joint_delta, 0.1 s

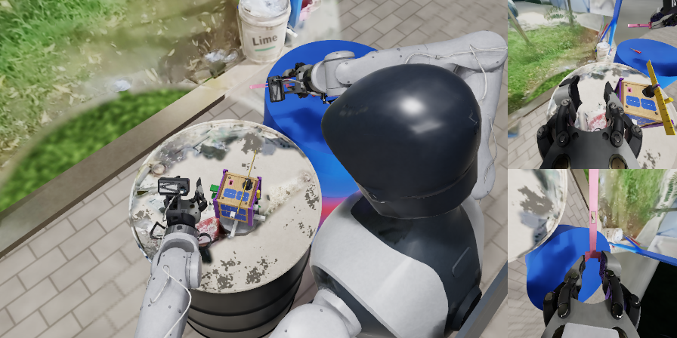R joints 47 -27 -38 -116 -30 1 59, 515 -304 245, 69 -9 -71, 62 -43 66, 26. L joints -11 -20 28 -119 11 4 14, 473 128 243, 69 -70 -18, -72 -70 -1, 41. Camera -13 398 1192, 36 -37 -86, -72 -70 0

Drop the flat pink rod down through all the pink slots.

R504459521479423418483474 L508495502503498511506501
